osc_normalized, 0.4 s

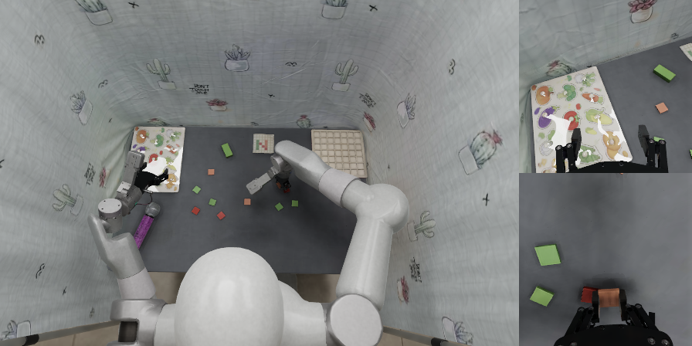R 475 -123 36, 0 0 -100, 84 54 0, 23. L 467 322 200, 79 -21 -58, -29 -96 -4, 71. Camera 64 -27 1223, 36 -1 -93, 0 -100 1

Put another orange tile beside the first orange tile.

[-0.092, 0.334, -0.011, 0.001, 0.003, 0.479, 0.67, 0.000, 0.000, 0.000, 0.000, 0.000, 0.000, -1.00]
